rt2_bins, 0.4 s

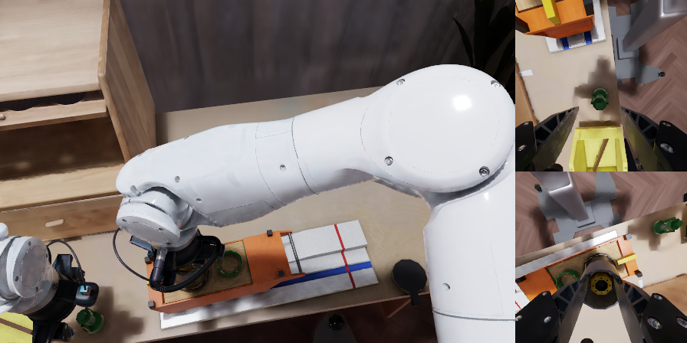R 342 82 163, 1 1 -100, 29 96 1, 40. L 294 291 102, 1 -1 -100, -99 13 -1, 62. Camera 88 -12 817, 54 -8 -84, -14 -99 0

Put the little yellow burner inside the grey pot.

0 127 128 121 128 128 128 104 128 128 128 128 128 128 72
